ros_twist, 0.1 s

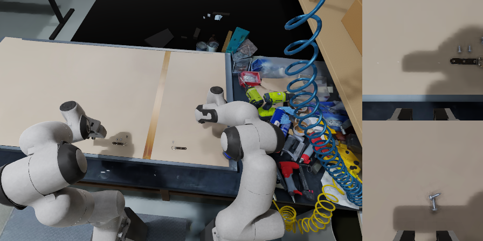R 623 -178 60, 1 -1 -100, 53 -85 2, 19. L 371 483 153, 0 0 -100, -1 -100 0, 19. Camera -127 -40 1154, 55 3 -83, 9 -100 2

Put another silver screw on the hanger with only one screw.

right_twist: {linear: {x: 0.005, y: -0.005, z: -0.002}, angular: {x: 0.00, y: 0.00, z: 0.00}}
right_gripper: {position: 0.028}
left_twist: {linear: {x: 0.000, y: 0.000, z: 0.000}, angular: {x: 0.00, y: 0.00, z: 0.00}}
left_gripper: {position: 0.019}
